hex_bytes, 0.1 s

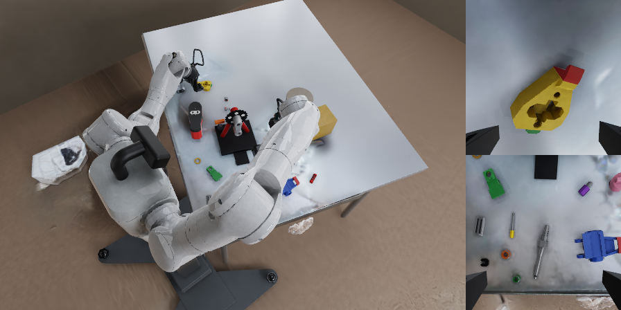R 127 865 498, -17 98 14, 95 12 30, 89. L -168 1133 1096, 31 86 41, -33 -31 89, 83. Camera 1199, 0 86 51, 100 0 0

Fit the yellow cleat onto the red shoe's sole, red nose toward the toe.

8008008008008008000238038118108397E67C715B
